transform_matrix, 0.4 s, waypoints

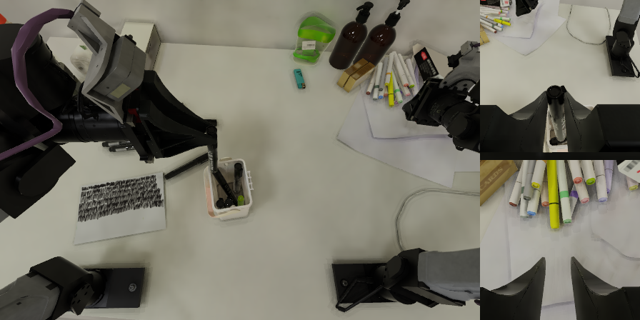R 407 -457 80, 84 -14 -53, -16 -99 0, 26. L 220 42 279, 6 -99 -8, -100 -6 4, 17. Camera 53 0 564, 39 -1 -92, -2 -100 1
right matrix: 0.524 -0.165 0.836 0.407 -0.088 -0.986 -0.139 -0.457 0.847 -0.001 -0.531 0.080; gripper: 0.026
left matrix: 0.046 -0.997 0.059 0.220 -0.082 -0.062 -0.995 0.042 0.996 0.041 -0.084 0.279; gripper: 0.017

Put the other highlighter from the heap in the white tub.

right matrix: 0.527 -0.144 0.838 0.429 -0.083 -0.989 -0.118 -0.458 0.846 -0.007 -0.533 0.064; gripper: 0.027
left matrix: 0.060 -0.997 0.048 0.198 -0.013 -0.049 -0.999 0.042 0.998 0.059 -0.016 0.284; gripper: 0.000
